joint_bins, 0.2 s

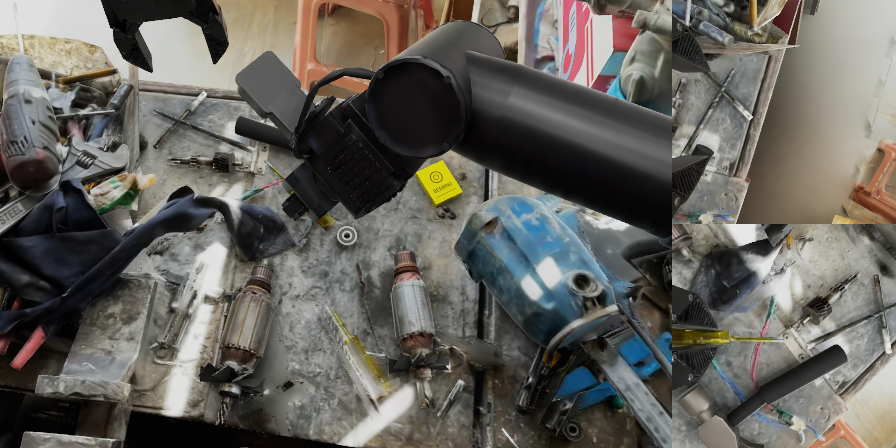R joints -92 -11 95 -82 -119 60 -34, 443 105 54, 19 26 -95, 81 -58 1, 15. L joints -101 38 -103 -53 173 54 74, 570 284 128, 7 3 -100, 33 -94 -1, 74. Camera 155 12 725, 36 7 -93, 18 -98 0

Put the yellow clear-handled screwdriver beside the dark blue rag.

130 137 130 144 128 125 128 0 128 128 128 128 128 128 128 185
